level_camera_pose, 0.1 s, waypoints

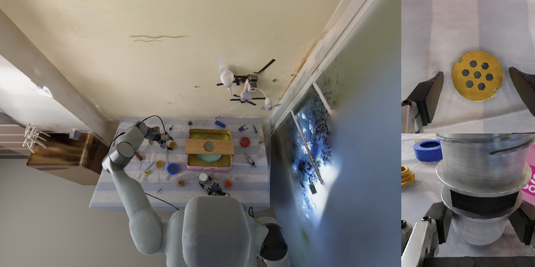R -6 1269 279, -64 34 69, 73 0 68, 56. L -219 1285 525, 53 85 0, -1 0 -100, 69. Camera 1293, -1 90 43, 100 1 0
R499817320436534569573500568056 L445821381553585500499500400069

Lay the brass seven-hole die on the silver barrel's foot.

R498817320436534569573499568042 L445821381553585499499500400041
